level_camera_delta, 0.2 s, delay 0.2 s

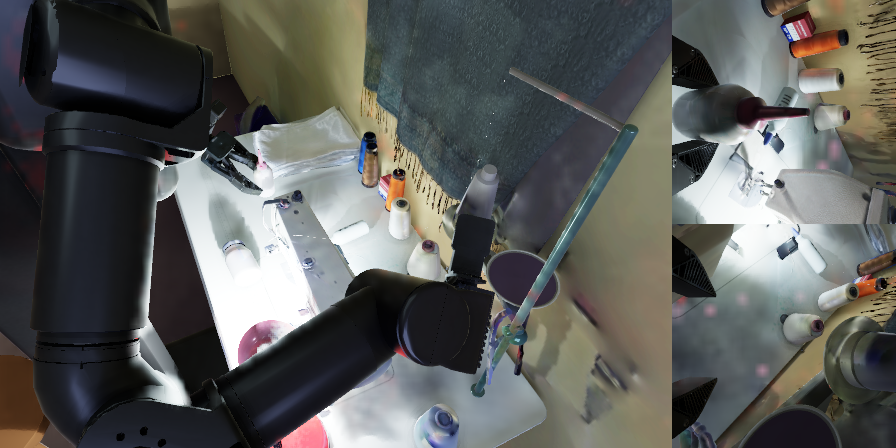R 169 662 399, 12 83 55, 96 5 -28, 71. L -181 806 839, 78 52 -35, -41 0 -91, 47. Camera 910, 0 75 66, 100 0 0

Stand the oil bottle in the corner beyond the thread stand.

R485477549502484499499 L549483477500518498456
